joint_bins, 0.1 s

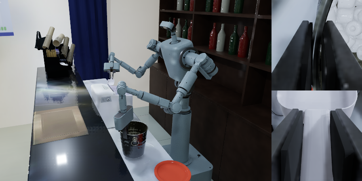R joints 132 -55 -61 -82 80 119 -71, 437 -470 278, 26 77 -58, 95 -32 -1, 17. L joints -151 -74 111 -75 -33 116 32, 593 464 194, -9 -6 -99, -77 -63 10, 5. Camera 972 1676 953, -32 -88 -34, -94 34 0

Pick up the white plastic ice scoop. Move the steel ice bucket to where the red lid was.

132 129 129 122 131 134 138 0 126 132 126 135 128 124 130 0
